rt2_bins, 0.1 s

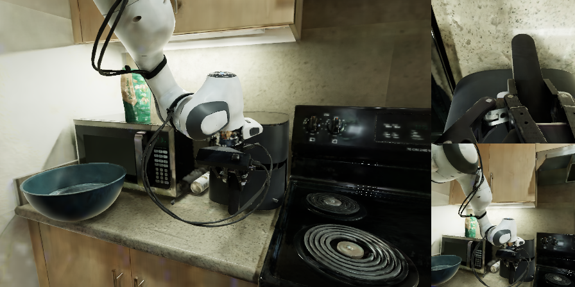R 653 -94 115, 35 1 -94, -4 100 0, 34. Camera -19 -323 406, 89 39 -22, 40 -92 0

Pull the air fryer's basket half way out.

0 129 128 128 128 128 128 255
